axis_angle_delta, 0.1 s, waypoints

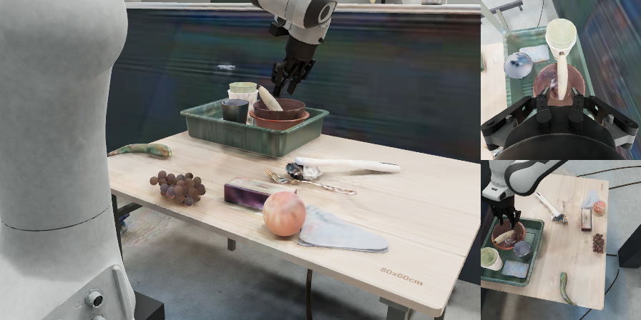R 780 87 139, 16 38 -91, 95 -30 4, 47. Camera -266 -377 363, 81 47 -35, 50 -87 0

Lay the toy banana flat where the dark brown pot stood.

position: 0.8 1.0 -0.9; rotation: 0.99 0.05 0.11 8.1; gripper: 4.7
